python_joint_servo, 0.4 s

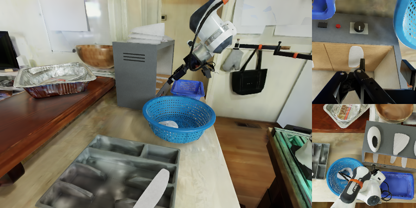R joints 2 8 -11 -130 89 162 -103, 627 -99 170, 66 19 -73, -24 97 3, 56. Camera 403 608 401, 35 -83 -44, -92 -40 4
arm.servo_j([0.041, 0.146, -0.194, -2.260, 1.546, 2.827, -1.796])
arm.gripper.move(0.056)

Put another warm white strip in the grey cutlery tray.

arm.servo_j([0.059, 0.460, -0.176, -1.916, 1.694, 2.944, -1.781])
